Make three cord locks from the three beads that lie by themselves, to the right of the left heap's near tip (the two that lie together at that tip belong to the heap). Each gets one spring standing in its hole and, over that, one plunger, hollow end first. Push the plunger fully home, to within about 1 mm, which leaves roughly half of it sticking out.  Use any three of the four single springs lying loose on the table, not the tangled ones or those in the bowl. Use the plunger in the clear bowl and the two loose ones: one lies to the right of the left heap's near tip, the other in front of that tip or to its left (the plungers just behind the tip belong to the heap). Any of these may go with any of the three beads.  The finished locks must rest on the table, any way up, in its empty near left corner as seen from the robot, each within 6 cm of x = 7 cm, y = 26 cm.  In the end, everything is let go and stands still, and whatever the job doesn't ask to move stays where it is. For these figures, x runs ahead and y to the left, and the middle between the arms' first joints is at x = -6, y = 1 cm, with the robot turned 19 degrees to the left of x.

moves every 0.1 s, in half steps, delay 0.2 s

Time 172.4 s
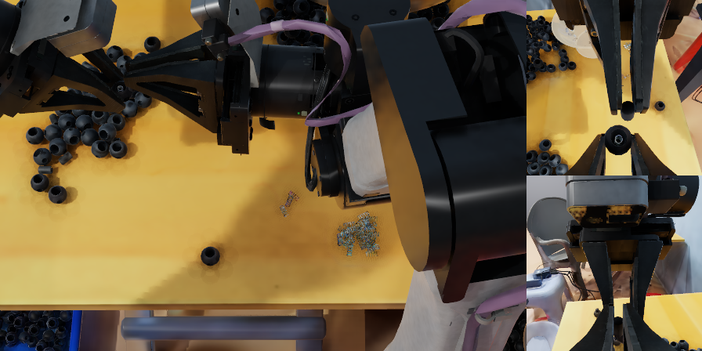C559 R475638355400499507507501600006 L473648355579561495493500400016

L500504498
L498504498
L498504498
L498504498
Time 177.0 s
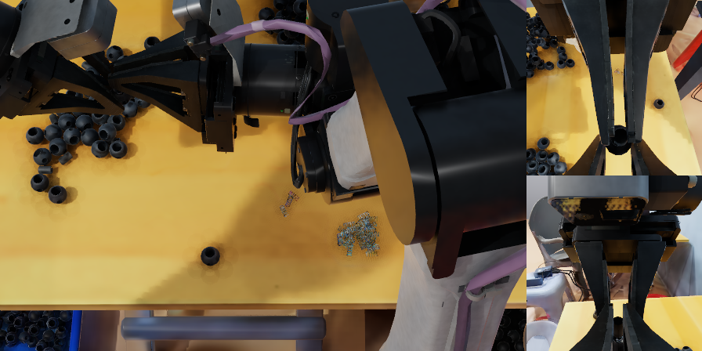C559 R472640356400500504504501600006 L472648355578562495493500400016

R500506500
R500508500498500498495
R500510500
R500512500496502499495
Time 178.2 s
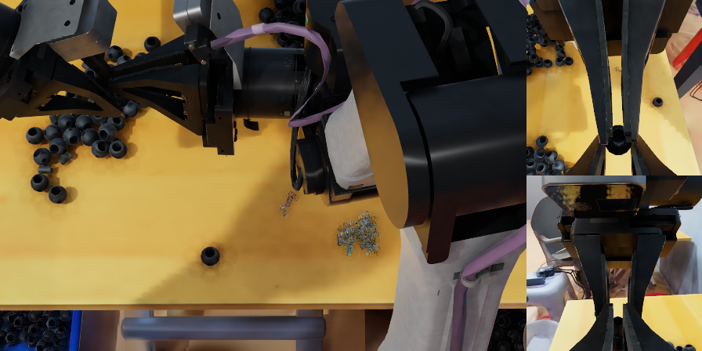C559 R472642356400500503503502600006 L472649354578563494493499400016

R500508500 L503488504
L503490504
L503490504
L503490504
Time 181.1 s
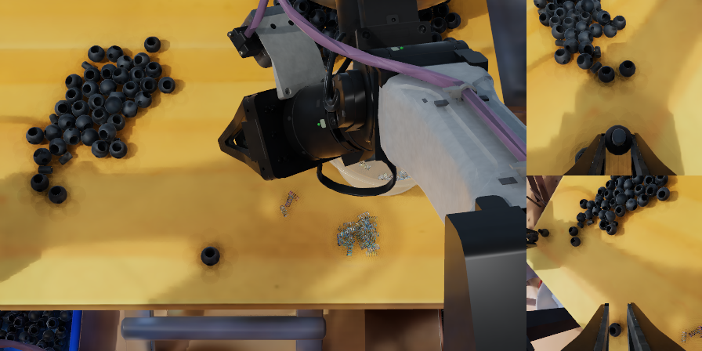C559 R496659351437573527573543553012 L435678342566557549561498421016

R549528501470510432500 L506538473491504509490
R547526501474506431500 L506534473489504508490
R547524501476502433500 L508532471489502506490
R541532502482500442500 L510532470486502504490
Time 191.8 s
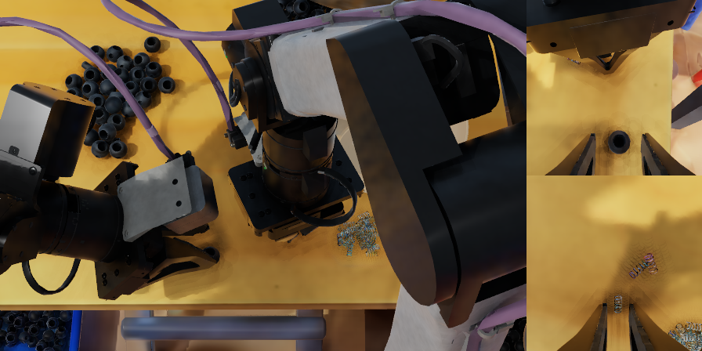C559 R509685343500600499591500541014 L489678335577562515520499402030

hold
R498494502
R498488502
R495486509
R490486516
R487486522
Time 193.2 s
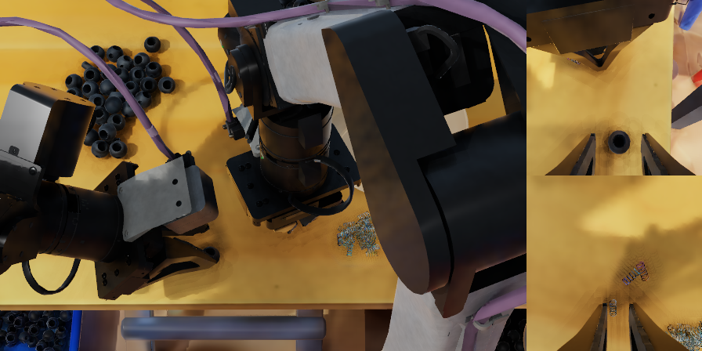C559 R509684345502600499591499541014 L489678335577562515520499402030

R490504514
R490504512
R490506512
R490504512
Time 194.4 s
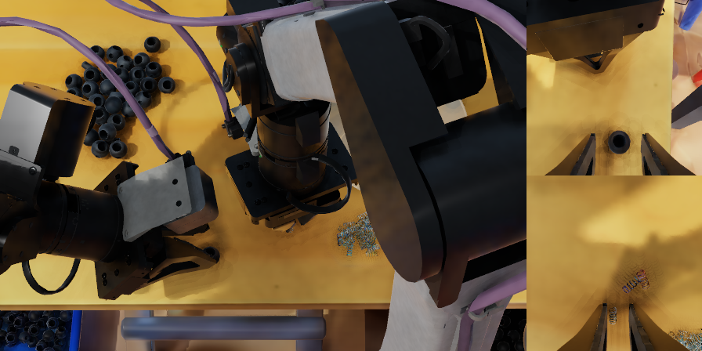C559 R509685346502600499591499541014 L489678335577562515520499402030

R496500501
hold
R496496503
R496490503
R498488500
R498488498
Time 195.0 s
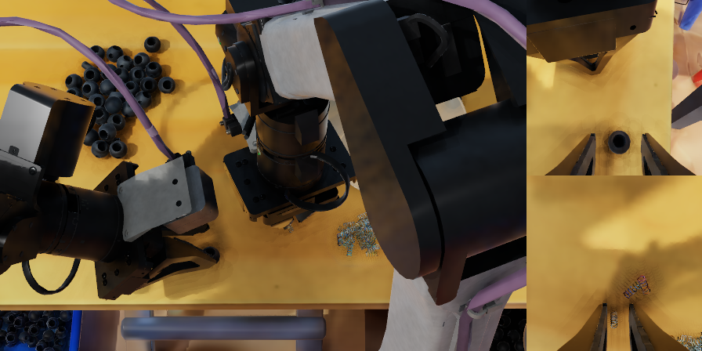C559 R508685346501600500591499541014 L489678335577562515520499402030

R501494496
R503498493
R503498493
R503500493
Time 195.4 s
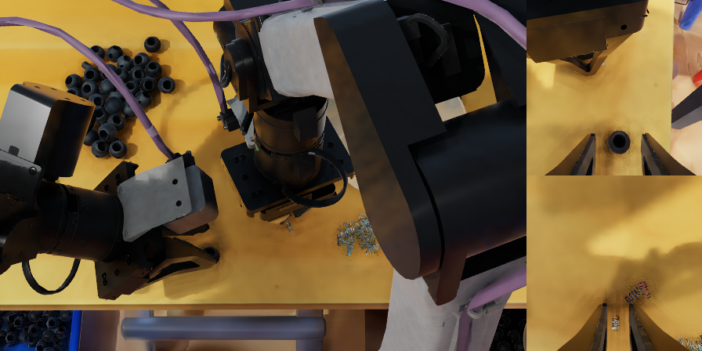C559 R508685347500600501591500541014 L489678335577562515520499402030

R503500493
R503502493
R503502493
R503504492
R503502492
R505502491
R505500491
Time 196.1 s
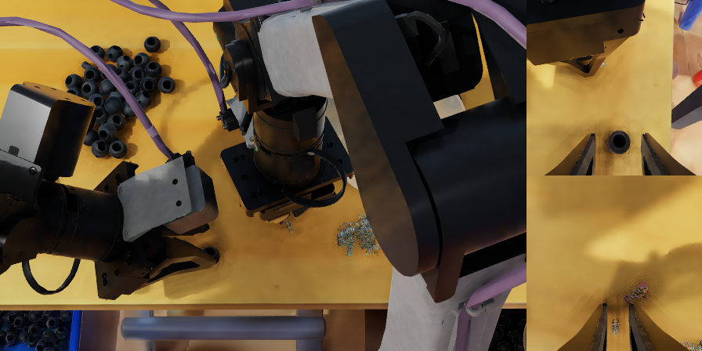C559 R507685348500600501591500541014 L489678335577562515520499402030

R505500489
R505500489
R505500489
R505500491
R505500491
R503500493
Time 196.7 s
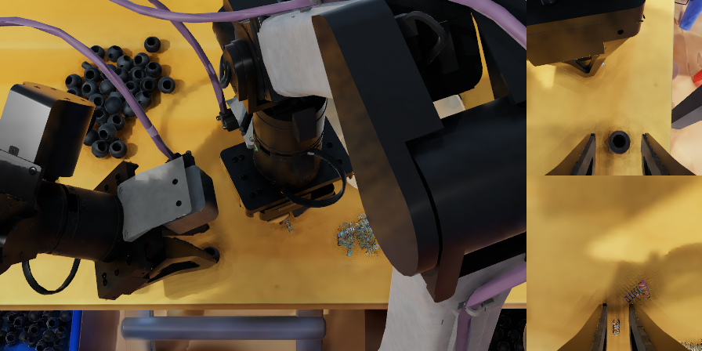C559 R507685348500600501591500541014 L489678335577562515520499402030

R503500495
R501500496
R501500496
hold
R501500496
R503500495
R503498493
R503500495
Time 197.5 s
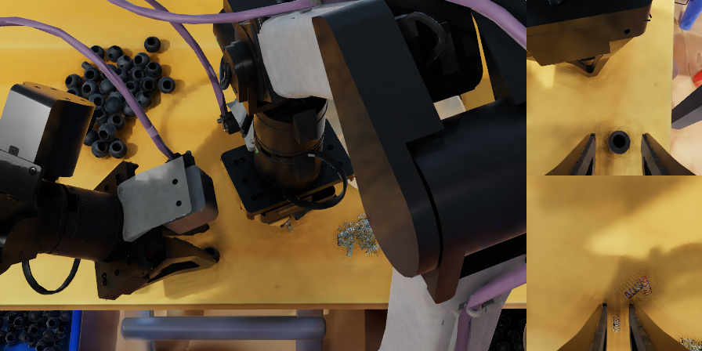C559 R508685347500600500591500541014 L489678335577562515520499402030

hold
hold
hold
hold
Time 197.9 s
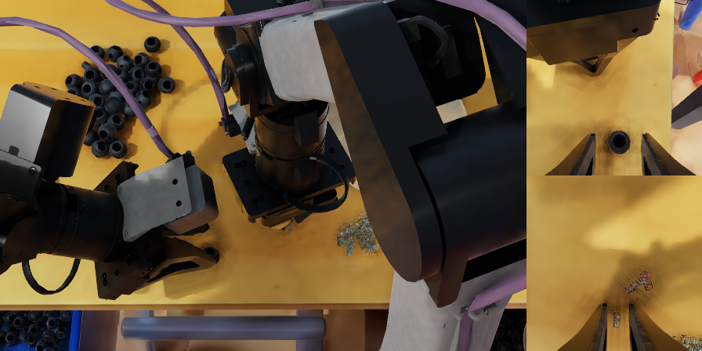C559 R508685346500600500591500541014 L489678335577562515520499402030

hold
R500500500500500500486 L500504500
R500500500500500500486 L500508498
L500512498
L500516498
R501484504 L497520496
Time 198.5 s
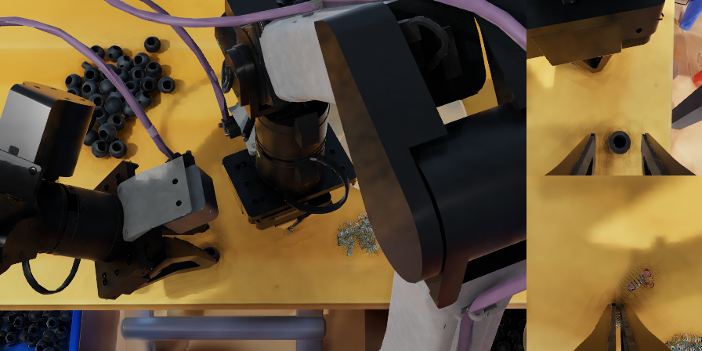C559 R508685346500600499591500541003 L489678335577562515520500402030

R500470502 L497522494
R499450504 L497520492
R496438513 L497520490
R493436519507500503498 L497520490
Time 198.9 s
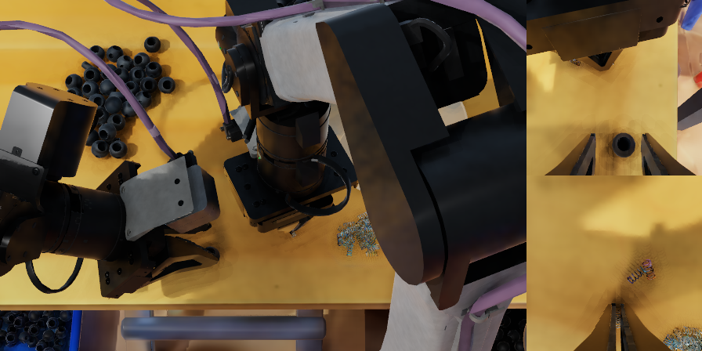C559 R509684344501600497591500541003 L490680336577562516520500402030

R490444518510502511498 L497520490
R490456514510502515498 L497520490
R488460514513502518498 L497518490
R488466516513502520498 L496516488
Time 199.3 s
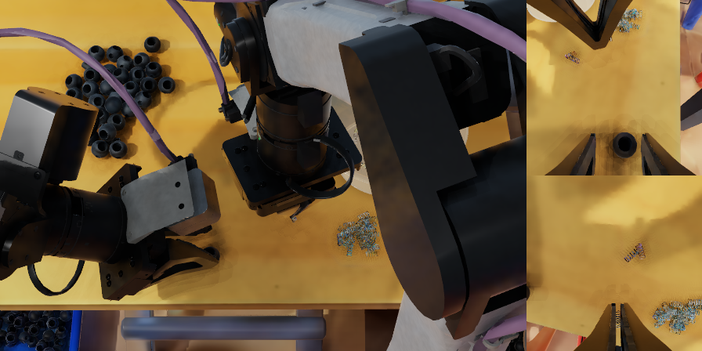C559 R508677345500600499591501541003 L490681336577562516520500402030

R488472514511502519498 L494516489
R488476512508500517498 L494518489
R487484510508498513498 L494518489
R491488509507498509498 L494518489
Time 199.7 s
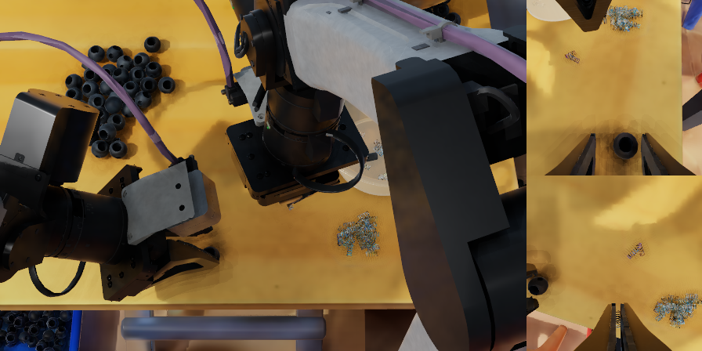C559 R507672345493600503592506539003 L490681336577561516520501402030

R493490511507498507498 L494518489
R494490513507498507498 L494518489
R494490515507498505498 L494518489
R494490515507498505498 L494516489
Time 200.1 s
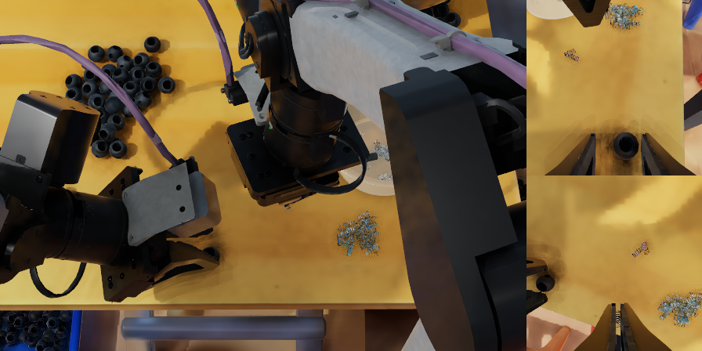C559 R507672345490599503592508539003 L490682336577561516520501402030

R494492513507498505498 L494516489
R495492511505500503498 L494518489
R495494511 L494516489
R497496507 L495512491
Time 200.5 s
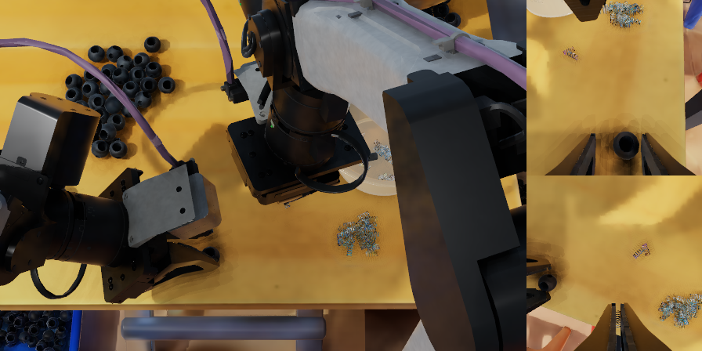C559 R507671345488599504592509539003 L490683336577562516520501402030

R497496507 L497506494
R499498506 L497506494
R499498506 L497506494
R499498506 L497506496
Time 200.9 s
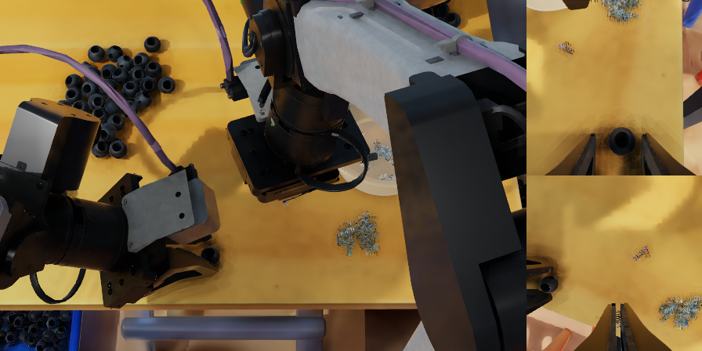C559 R507671345488599505591509539003 L489684336577562515520500402030

R499498504 L500504498
hold
L498502498
L497502496
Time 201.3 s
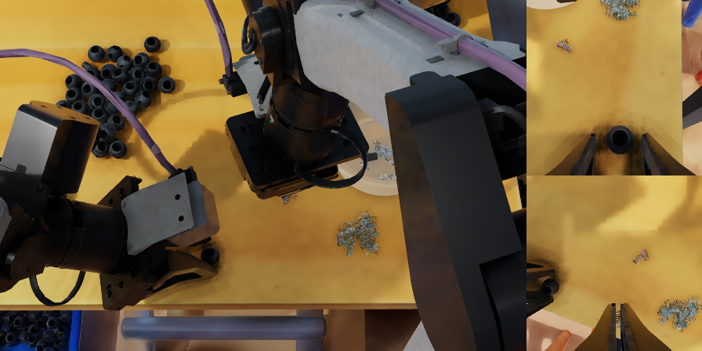C559 R506670346488599506591509540003 L489684335577562515520500402030

L497502496
L497502496
L497502496
L497502496
L499502496
L499502496
L499502496
L497502496
L497502496
L497502496
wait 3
R492488503511500521498 L500502498498500500477
R483474507522502539498 L500502498498500500477
R475462508530500556498 L500502500498500500490
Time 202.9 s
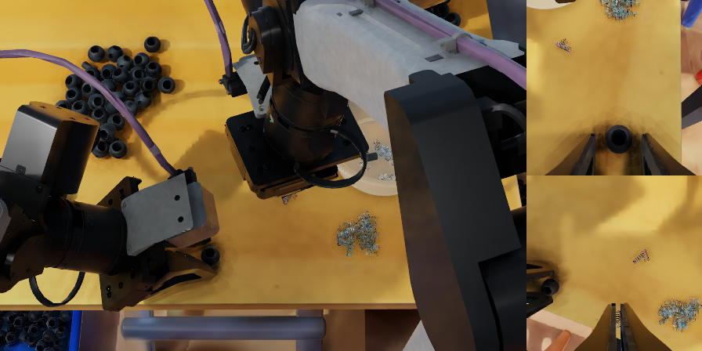C559 R506671346488599506591509539003 L489684335577562515519500402030

R465454507538496565498 L500502500500500500492
R455454510540488569498 L500488500500500500492
R451454511544482568498 L500472500500500500492
R450448515548476568498 L500450502
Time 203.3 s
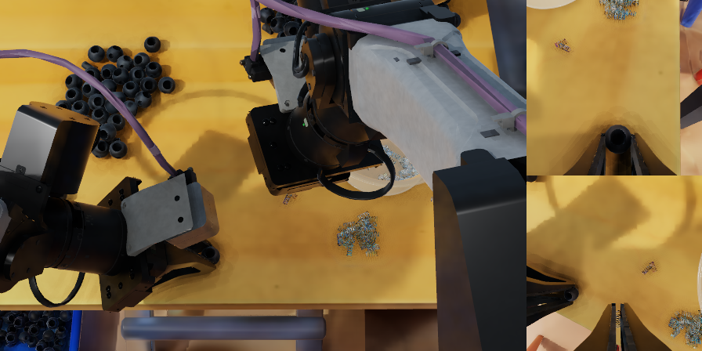C559 R505666347465591520589526537003 L489684335577562515519500402016

R448442518554474567498 L503430510
R448436518560468566498 L491414536506506497490
R448430516564464564498 L474408556506514497490
R450424515569460561498 L459406564504522497490
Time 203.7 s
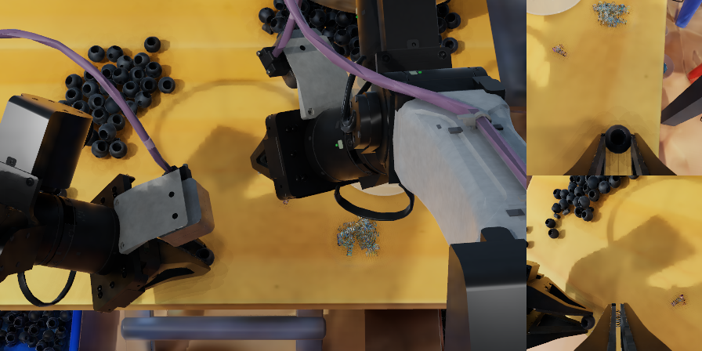C559 R501662349438571533576545547003 L488678333576563513519498402016

R451418513575456558498 L455408553501532496490
R453418511578450551498 L457414536497538496490
R456416506581448547498 L458416528497538494490
R456412504587444542498 L457410526499538494490
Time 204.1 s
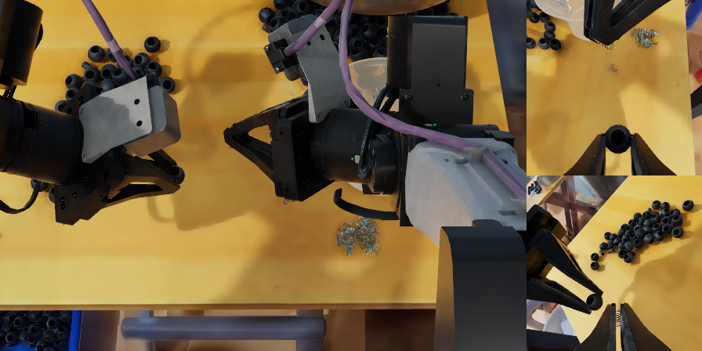C559 R495656351419544538557549566003 L482666346576563513516501401016

R459412498590442536498 L458408528499538492490
R452418493585446526498 L473432512499530492490
R446424488579452519498 L491460493499520492490
R432438488564464511498 L503482475497512492490
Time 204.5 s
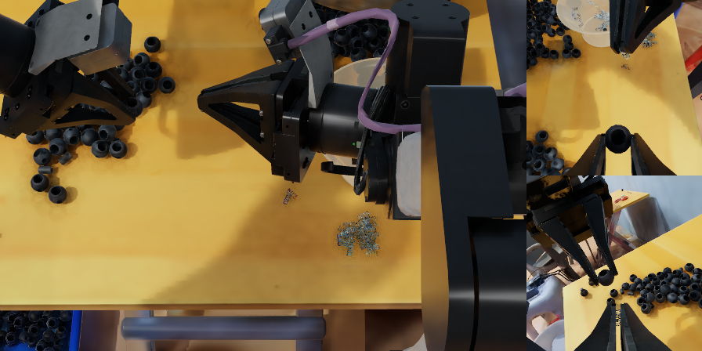C559 R489649356404512526528531591003 L473652356577564500500500400016

R424456493548478507498 L506484487499506492490
R448472491529490506498 L506486499503504492490
R474484500517498504498 L507486505505502493490
R497488507510504503498 L507488507505502493490
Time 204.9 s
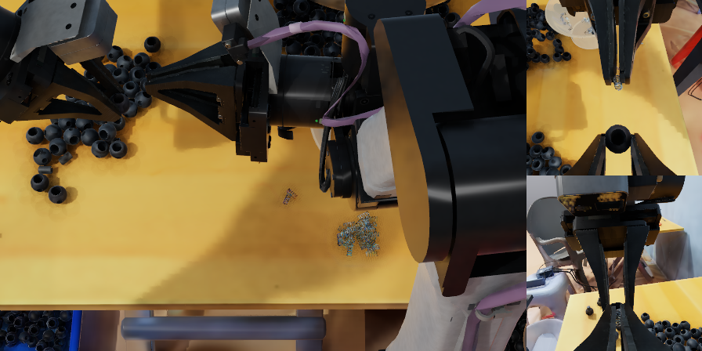C559 R478642355400501507507507599003 L471650354577564493494497400016

R501490506508506501498 L505490507503500495490
R501492506506506501498 L503492508
R501492504506504501498 L501494508
R500492502506504501498 L501496506
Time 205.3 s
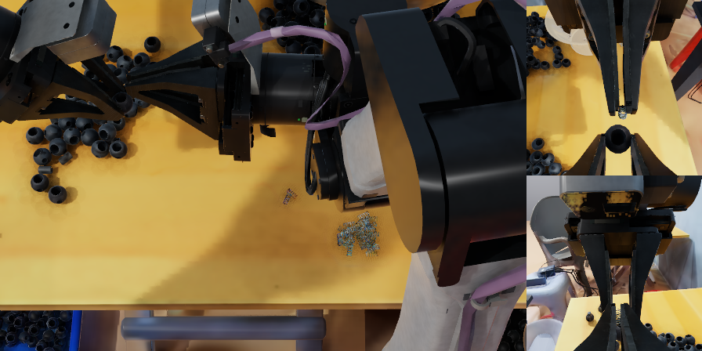C559 R475641354400500505505504600003 L472649354578562493493498400016

R500496500 L499500504
hold
hold
hold
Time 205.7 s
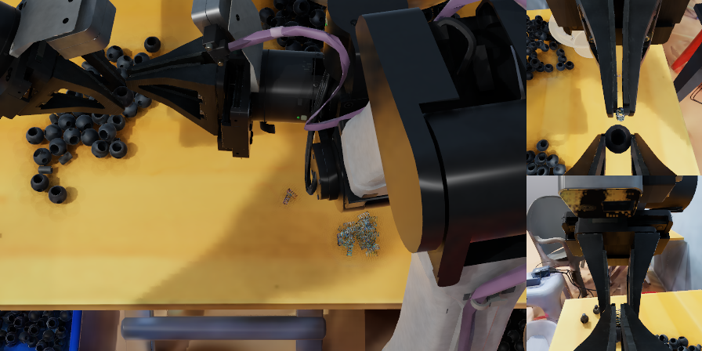C559 R476640355400500507507501600003 L472648354579561494493499400016

R501500496
R501502496
hold
hold
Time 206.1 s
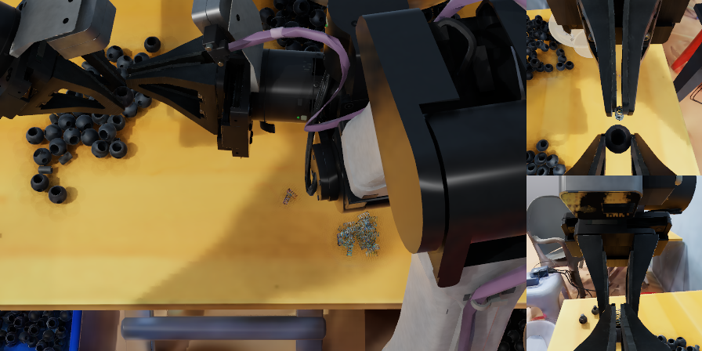C559 R476640355400500508508501600003 L472648354579561494493499400016

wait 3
R496504501
R490508501
R488510502
R488514504
R487516506
R489516506
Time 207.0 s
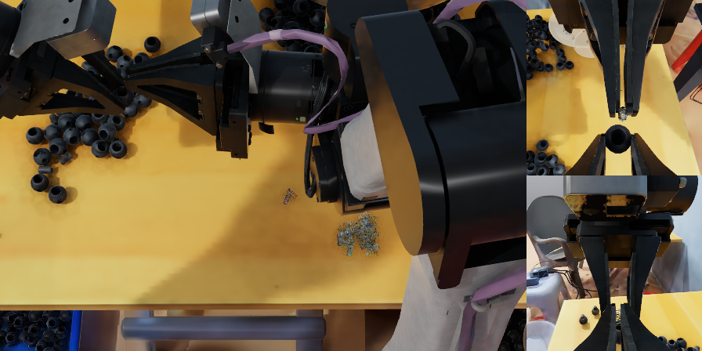C559 R475640355400499508508500600003 L472648354579561494493499400016

R491512505
R493510505
R495510505
R495510505
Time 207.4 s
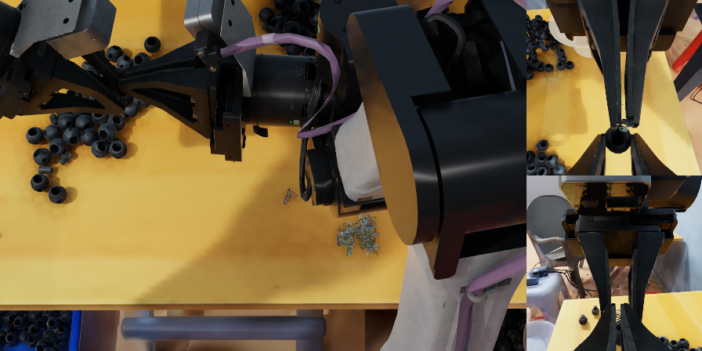C559 R474641355400499508508500600003 L472648355579561494493499400016

R497510505
R497510505
R497508505
R497502505
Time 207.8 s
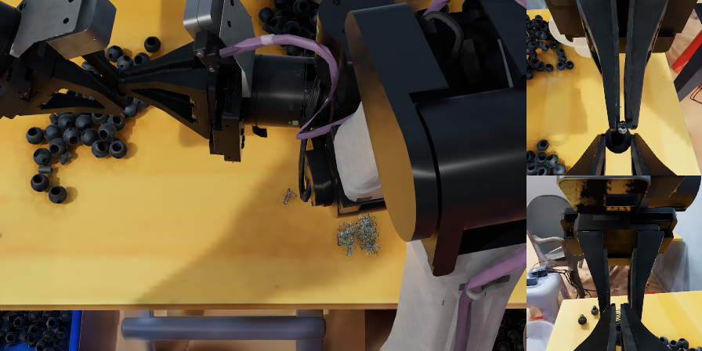C559 R474642355400500508508501600003 L472648355579561494493499400016

R498498502
R498496502
R499496504
R498496502
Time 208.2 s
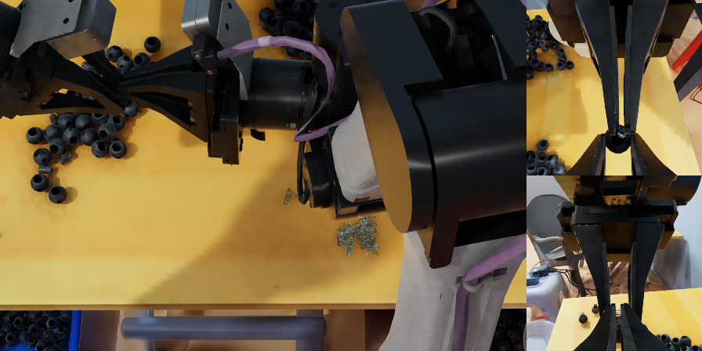C559 R474643355400500508508502600003 L472648355579561494493499400016

R500498502
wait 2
R500502500
R500506498500496500498
R500508498
R500506498
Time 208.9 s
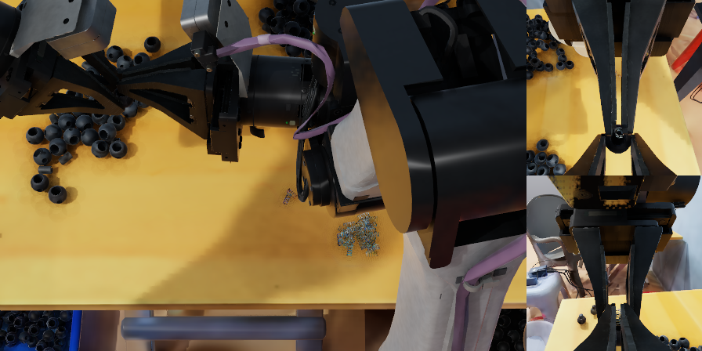C559 R473643356400500508508501600003 L472648355579561494493499400016

hold
hold
hold
hold
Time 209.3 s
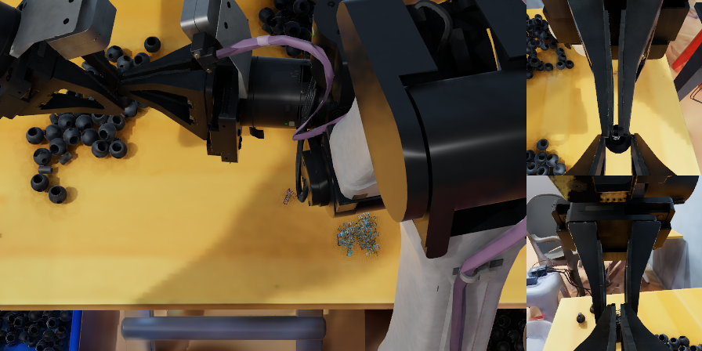C559 R473644356400500508508501600003 L472648355579561494493499400016

hold
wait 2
R500502498500496500498
hold
hold
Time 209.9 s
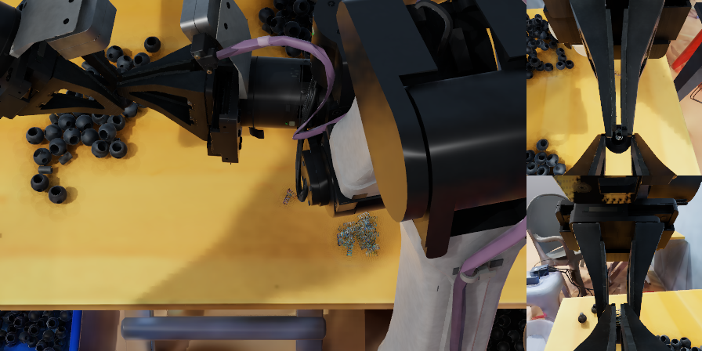C559 R473643356400500507507501600003 L472648355579561494493499400016

hold
hold
hold
hold
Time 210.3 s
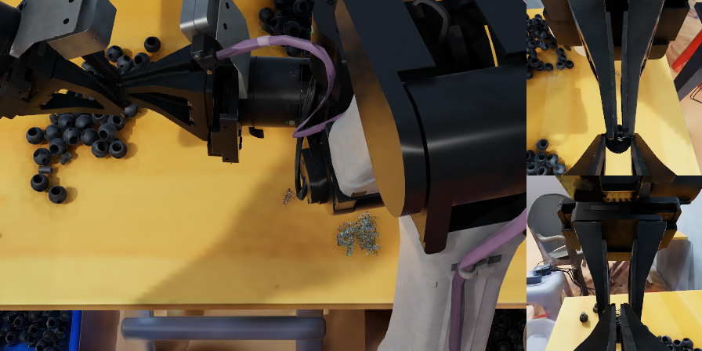C559 R473644355400500505505501600003 L472648355579561494493499400016

R500498502500502500498
hold
hold
hold
hold
R500500502
R501500504498504500498
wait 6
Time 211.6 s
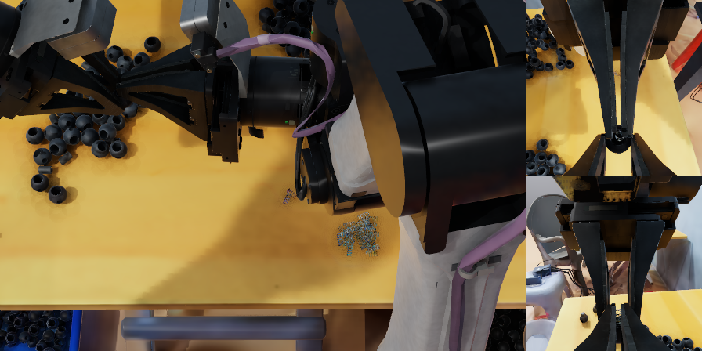C559 R473644356400500506506502600003 L472648355579561494493499400016

hold
hold
R501500496
R501500496
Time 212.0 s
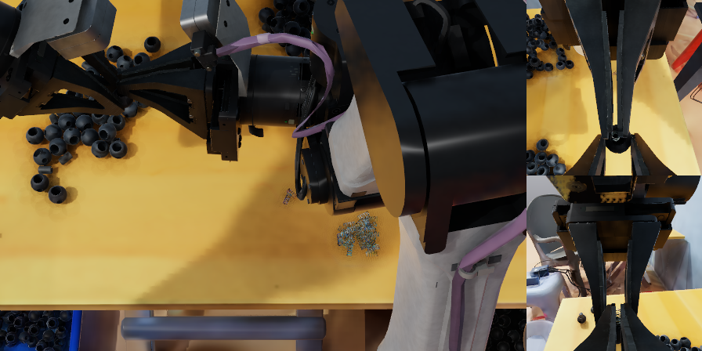C559 R473644356400500507507502600003 L472648355579561494493499400016

hold
hold
hold
R499500496
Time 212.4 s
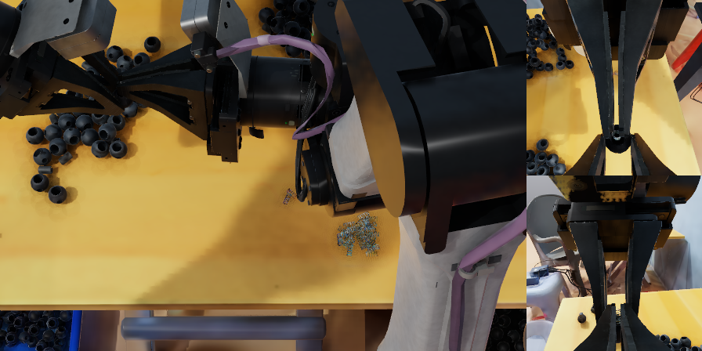C559 R473644356400500507507502600003 L472648355579561494493499400016

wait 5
R500500500502498500498
R498500500
hold
hold
hold
hold
R498498500500496500498
R498498502
hold
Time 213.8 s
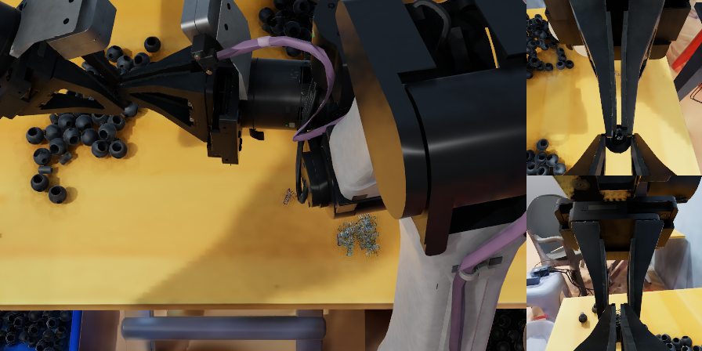C559 R473644356400500507507502600003 L472648355579561494493499400016

hold
hold
hold
hold
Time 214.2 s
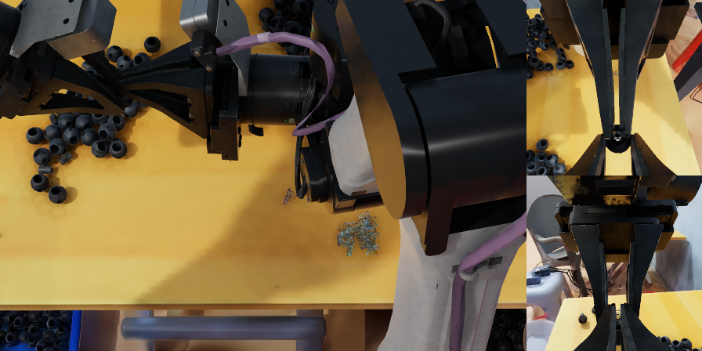C559 R473643356400499506506501600003 L472648355579561494493499400016

R500504502
R500504502500502500498
R500504502
R502504502
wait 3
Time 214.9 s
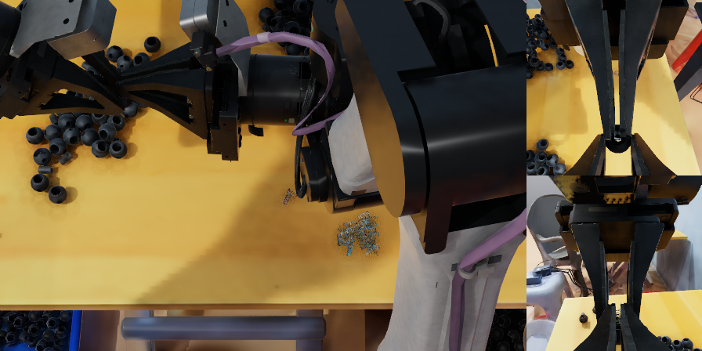C559 R473643356400500506506502600003 L472648355579561494493499400016

hold
hold
R500502498500502500498
hold
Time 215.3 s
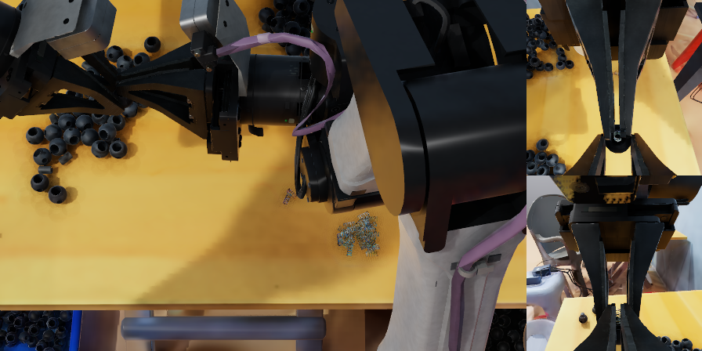C559 R473643356400499506506501600003 L472648355579561494493499400016

hold
hold
hold
hold
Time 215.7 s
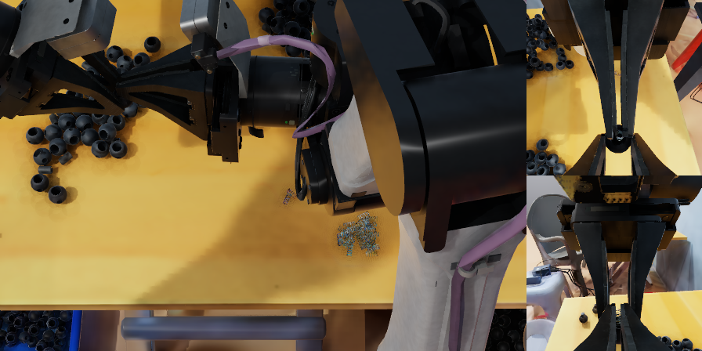C559 R473644356400499506506501600003 L472648355579561494493499400016

hold
hold
R502500500500502500514
R500500500500502500506
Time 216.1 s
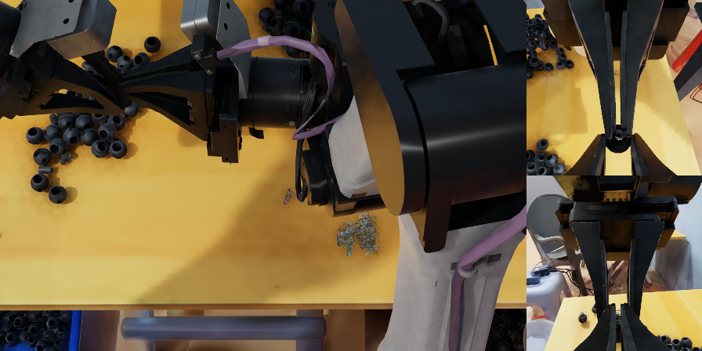C559 R473644356400499506506501600003 L472648355579561494493499400016

hold
hold
hold
hold
